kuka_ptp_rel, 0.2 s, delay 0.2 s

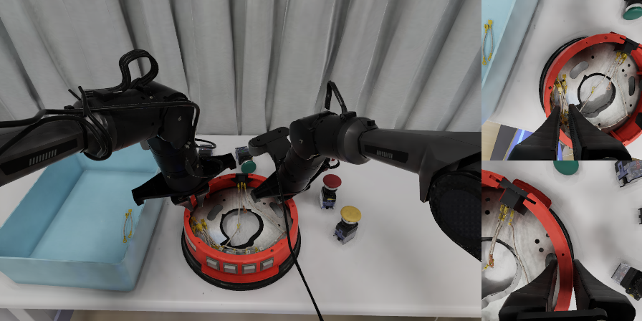R joints 24 124 -89 -1 41 -5, 451 -100 62, 32 12 -94, 47 -88 5, 17. L joints -33 114 -93 3 63 -58, 374 65 130, 21 -6 -98, 36 -92 14, 9. Camera -2 -16 552, 75 0 -66, -1 -100 -1

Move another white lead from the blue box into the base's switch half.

R: PTP_REL {A1 -0.03, A2 0.10, A3 -0.18, A4 0.01, A5 0.08, A6 -0.04}
R: GRIP(12.7)
L: PTP_REL {A1 7.05, A2 1.19, A3 0.55, A4 0.04, A5 -0.66, A6 10.85}
L: GRIP(49.0)
